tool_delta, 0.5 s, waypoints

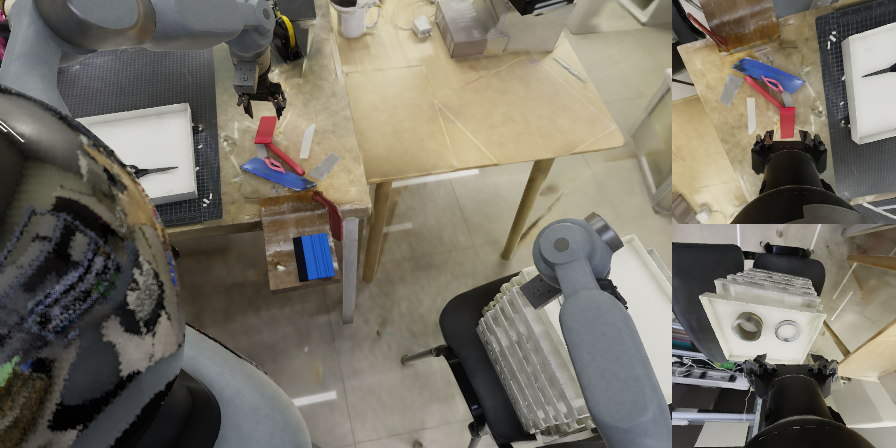R 464 851 394, 51 82 26, -44 0 90, 101. L -163 898 832, 0 99 16, -100 -1 8, 60. Camera 950, 0 86 52, 100 0 0

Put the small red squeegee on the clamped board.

R500500500500500500501 L509503537501502498495
